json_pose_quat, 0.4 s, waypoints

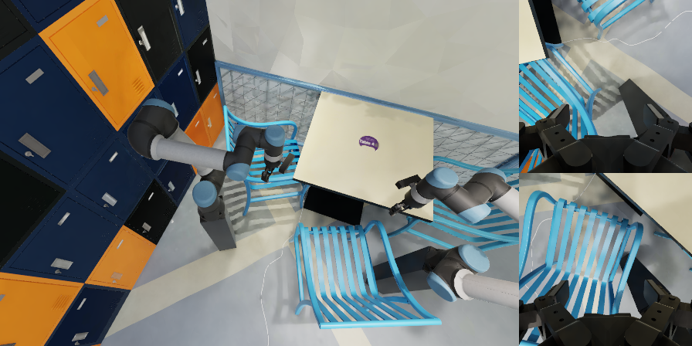R 99 -270 298, -2 -2 -100, 55 -83 1, 85. L 140 309 297, -1 1 -100, -95 30 1, 85. Camera -404 227 1270, 48 12 -87, 25 -97 0
{"right": {"position": [0.099, -0.270, 0.298], "rotation": [0.008, 0.957, 0.289, -0.012], "gripper": 0.085}, "left": {"position": [0.140, 0.309, 0.297], "rotation": [0.001, 0.593, -0.805, -0.005], "gripper": 0.085}}

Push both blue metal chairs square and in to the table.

{"right": {"position": [-0.036, -0.124, 0.257], "rotation": [0.005, 0.850, 0.526, -0.007]}}
